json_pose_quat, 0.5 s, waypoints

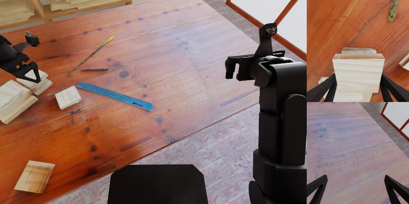R 552 -274 109, 84 -10 -54, -1 -99 16, 100. L 539 463 55, -1 1 -100, -46 -89 0, 68. Base. Camera 216 25 433, 49 0 -87, -1 -100 0
{"right": {"position": [0.552, -0.274, 0.109], "rotation": [0.074, 0.876, 0.034, 0.476], "gripper": 0.100}, "left": {"position": [0.539, 0.463, 0.055], "rotation": [0.002, -0.971, 0.239, 0.003], "gripper": 0.068}, "base": [0.000, 0.000, 0.000]}

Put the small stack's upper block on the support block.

{"right": {"position": [0.552, -0.274, 0.108], "rotation": [0.074, 0.876, 0.034, 0.475], "gripper": 0.099}, "left": {"position": [0.498, 0.373, 0.061], "rotation": [0.003, -0.906, 0.423, -0.004], "gripper": 0.054}}
